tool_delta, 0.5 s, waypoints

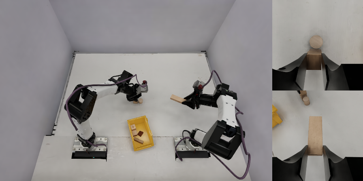R 287 795 384, -81 41 42, 49 8 87, 30. L 2 901 461, 68 73 5, 6 1 -100, 30. Camera 963, 0 87 50, 100 0 0

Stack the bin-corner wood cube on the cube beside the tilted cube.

R503495505502501499470 L503500497499500501520
